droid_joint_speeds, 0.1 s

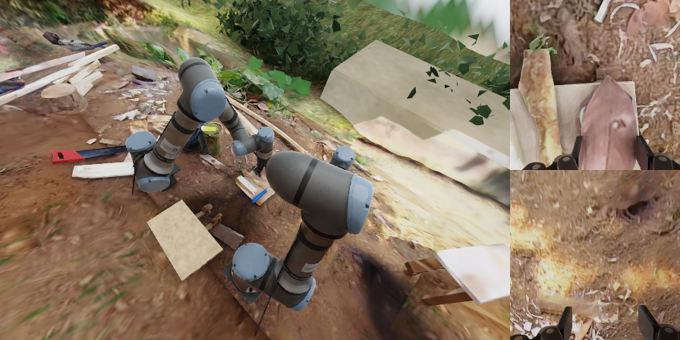R joints -72 -110 -124 -36 90 102, 491 -312 178, -1 0 -100, -100 -9 1, 66. L joints -110 -131 -119 -22 87 -106, 419 19 43, -6 -4 -100, 100 -8 -6, 53. Camera -111 -463 1264, 36 37 -86, 72 -70 0

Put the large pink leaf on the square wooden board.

[0.00, 0.00, 0.00, 0.00, 0.00, 0.00, 0.25, 0.00, -0.01, 0.00, 0.02, 0.00, 0.00, 0.85]
